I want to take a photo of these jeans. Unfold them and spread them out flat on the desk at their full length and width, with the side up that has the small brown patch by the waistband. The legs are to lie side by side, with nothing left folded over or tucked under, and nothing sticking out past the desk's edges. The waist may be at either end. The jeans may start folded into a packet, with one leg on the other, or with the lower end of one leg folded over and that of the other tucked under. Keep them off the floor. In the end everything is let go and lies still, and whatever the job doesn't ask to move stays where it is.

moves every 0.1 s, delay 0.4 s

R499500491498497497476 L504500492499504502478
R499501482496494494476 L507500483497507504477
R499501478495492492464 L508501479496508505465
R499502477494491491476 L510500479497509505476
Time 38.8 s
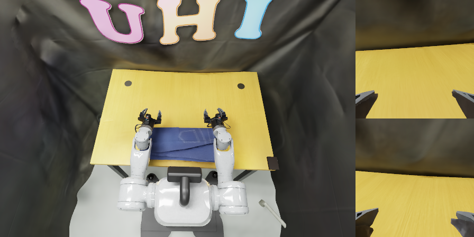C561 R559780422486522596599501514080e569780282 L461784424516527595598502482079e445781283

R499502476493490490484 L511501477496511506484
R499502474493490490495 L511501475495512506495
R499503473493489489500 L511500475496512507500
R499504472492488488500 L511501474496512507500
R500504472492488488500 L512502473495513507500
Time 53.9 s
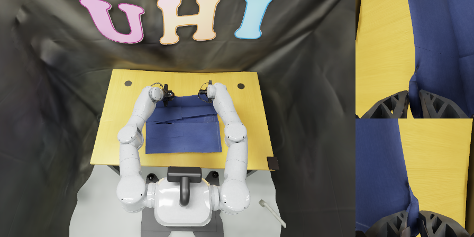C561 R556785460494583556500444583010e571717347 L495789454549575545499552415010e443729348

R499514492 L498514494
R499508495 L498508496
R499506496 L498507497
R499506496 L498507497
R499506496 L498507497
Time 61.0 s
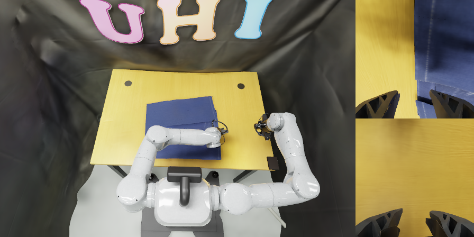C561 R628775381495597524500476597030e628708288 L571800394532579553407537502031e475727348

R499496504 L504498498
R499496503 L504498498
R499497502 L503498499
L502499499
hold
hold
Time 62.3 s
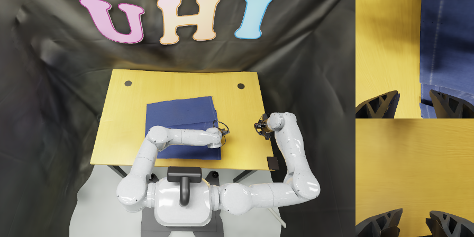C561 R627774382494597525500475597030e628708287 L573801393533578553407537502031e476727347

L500506500
L500507500
L499506500
L499506500
L499507500
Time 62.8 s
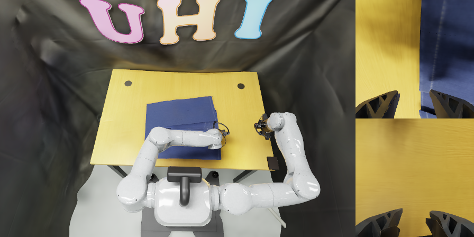C561 R627774382494597525500475597030e628708287 L574803392533579552407537502031e477729347

L499506500
L499507500
L500508500e499510497
L499506500e499509497
L500500500500500500500
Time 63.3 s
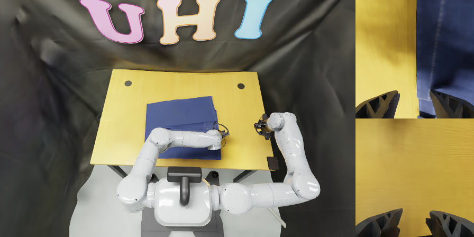C561 R627774382494597525500475597030e628708287 L574806392533579552407537502031e478730346

L500500500
hold
hold
L500502500500500500483
L500503500500500500483
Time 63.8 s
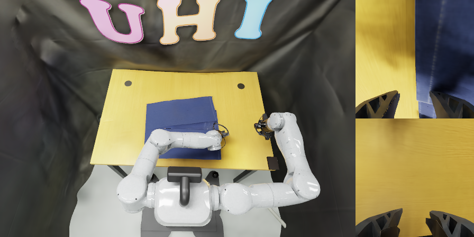C561 R627774382494597525500475597030e628708287 L574807393533578553407537503031e478733345

L499504499500500500476
L500503499500500500485
L500502499500500500492
L500501499500500500492
L500501499500500500492
hold
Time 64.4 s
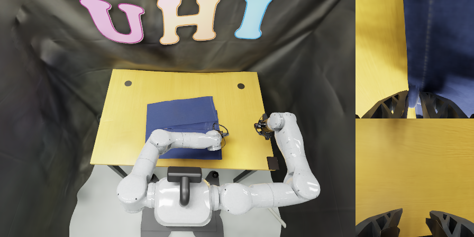C561 R627774382494597525500475597030e628708287 L574808393533578553407537503009e478733345

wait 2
L497482500499500498492
L494463500499500496492
L493450503500500495492
L492450502500500495492
L493449503500500495492
L495447502500500494492
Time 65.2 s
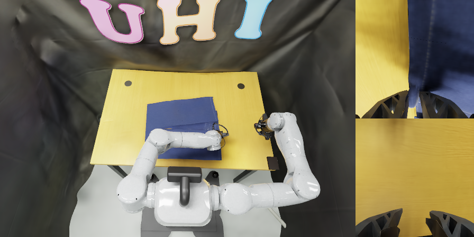C561 R627774382494597525500475597030e628708287 L573805392534578552408538503009e475731346

L498443502501500493492
L500441501501501493492
L502439501501501493492
L502438502501500493492
L502438501501500492492e491486501
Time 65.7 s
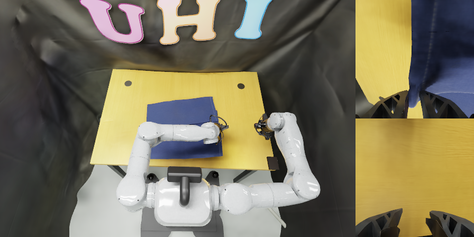C561 R627774382494597525500475597030e628708287 L569780392540576551411546502009e465722351

L502438501501500492492e492487501
L502441501500500492492
L501442501500500493492
L500444502501500493492
L500445502501500492492
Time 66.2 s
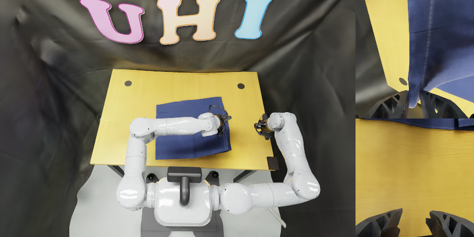C561 R627774382494597525500475597030e628708287 L569752392549571551417556502009e459713352

L499448502501500492492
L498449502501500493492
L496452502501500494492
L495455502501500494492
L494458502501499494492
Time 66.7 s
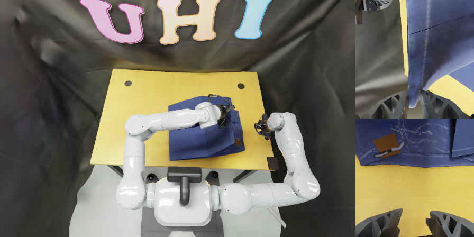C561 R627774382494597525500475597030e628708287 L570726392557565551424565502009e457706352

L494458502501499494492
L496473502501500495492
L498487502
L500496501
L500497500
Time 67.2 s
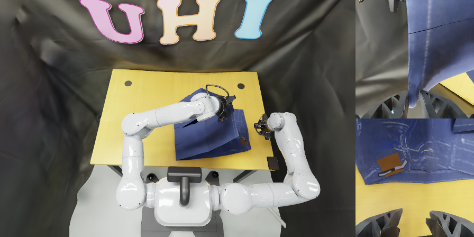C561 R627774382494597525500475597030e628708287 L568706392563559551431572502009e455700351

L500497500
L500496500
L500497501
L500498501
hold
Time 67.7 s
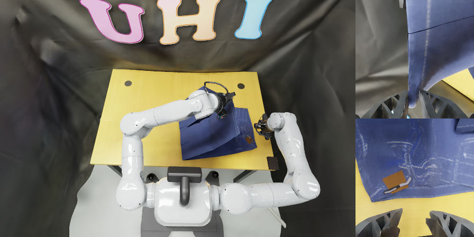C561 R627774382494597525500475597030e628708287 L567701393565557551433574502009e454699351

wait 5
L481486500500500498492
L462473500500500495492
L458474500500500494492
L465483498500500495492
L468488498499500496492
L481494498
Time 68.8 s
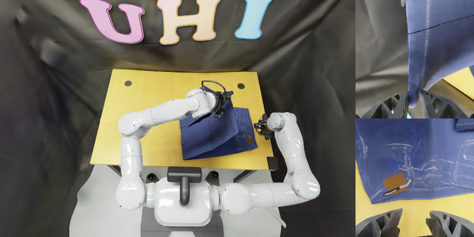C561 R627774382494597525500475597030e628708287 L562697393566555551435576502009e450699351

L480496499500500497492
L472496498500501496492e472506490
L464494500499500496492e467507487
L478497500
L479498499500500497492
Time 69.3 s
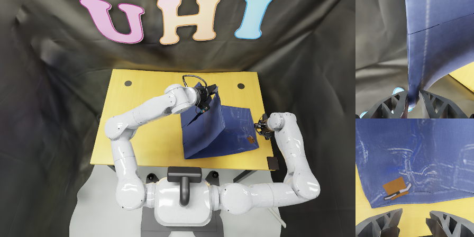C561 R627774382494597525500475597030e628708287 L546689394570550551441581502009e436701348

L471497498500501496492
L464495500499500496492
L478497500
L478500500499500497492
L471501499499500496492
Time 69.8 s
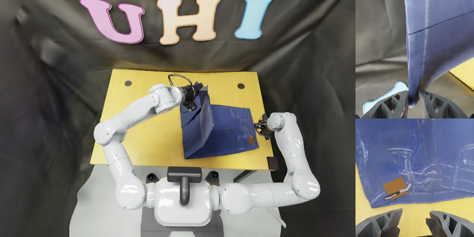C561 R627774382494597525500475597030e628708287 L532686394573545551446584502009e424704344

L463500501499499496492
L479502499
L478504500499500498492
L471506499500501497492
L463506501499499496492
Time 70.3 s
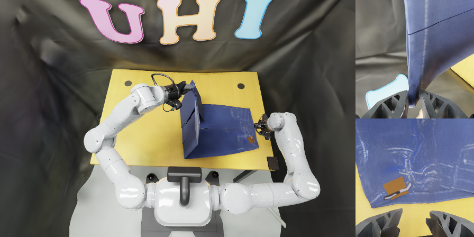C561 R627774382494597525500475597030e628708287 L517683394576541551452588502009e413709337

L478506500
L478506500499500498492
L471507499499501497492
L463508501499499496492
L477507502499499497492
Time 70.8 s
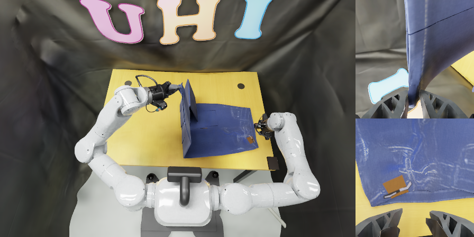C561 R627774382494597525500475597030e628708287 L503684395578536551457590502009e403714327

L478509501
L471510500498500498492
L463511502498499497492
L477509502e494506485
L478512502e495505486
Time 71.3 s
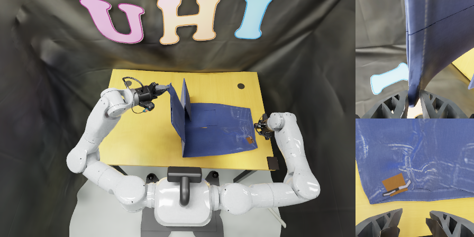C561 R627774382494597525500475597030e628708287 L490686395580532551461592502009e396716317

L473515500499501499492
L465518502498500498492
L478513502
L479514502
L473516500
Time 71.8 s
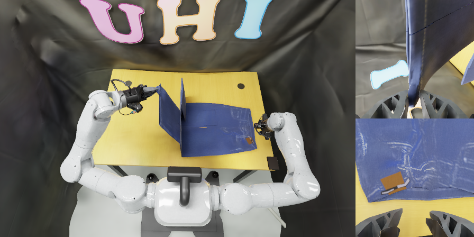C561 R627774382494597525500475597030e628708287 L476689395581530550464593503009e391717308

L465519502498499499492
L478513502
L479515501
L474518500
L466523502
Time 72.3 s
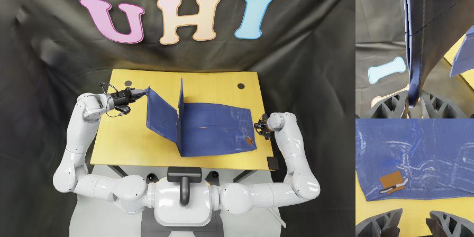C561 R627774382494597525500475597030e628708287 L462695396582528550466594503009e387715297

L479517502
L480518502
L475523500499500502492
L469529501498499503492
L481519501
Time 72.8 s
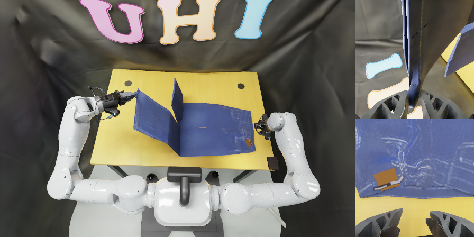C561 R627774382494597525500475597030e628708287 L449701396582528550467594502009e386712290

L482517501499496501492
L489512501499497501492
L496509500
L501502500
hold
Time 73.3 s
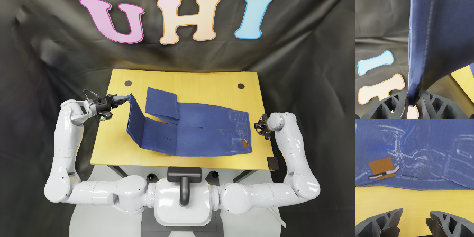C561 R627774382494597525500475597030e628708287 L438709397580530552464593502009e385710287

hold
L490511500500498501492
L490511500
L495508500
hold
